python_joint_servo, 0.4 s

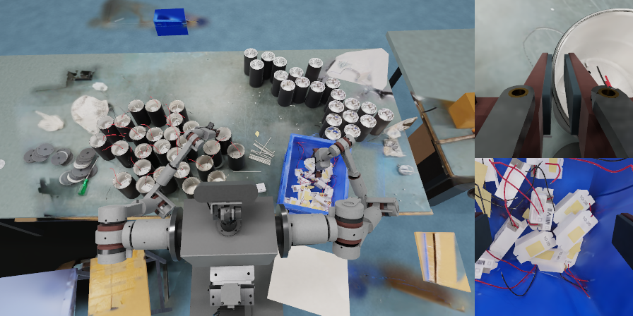R joints 131 -48 -103 -118 55 125 -56, 393 -414 196, 27 -2 -96, 96 -2 27, 78. L joints -113 -94 131 -98 -5 78 -13, 648 76 147, 54 -36 -76, -54 -84 1, 9. Camera -192 -24 1414, 47 -1 -88, -3 -100 -1
right.servo_j([2.282, -0.843, -1.793, -2.051, 0.954, 2.174, -0.983])
right.gripper.move(0.078)
left.servo_j([-1.964, -1.632, 2.292, -1.719, -0.085, 1.359, -0.221])
left.gripper.move(0.009)

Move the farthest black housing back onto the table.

right.servo_j([2.273, -0.839, -1.791, -2.054, 0.955, 2.170, -0.982])
left.servo_j([-2.053, -1.655, 2.267, -1.664, -0.130, 1.390, -0.210])
left.gripper.move(0.000)
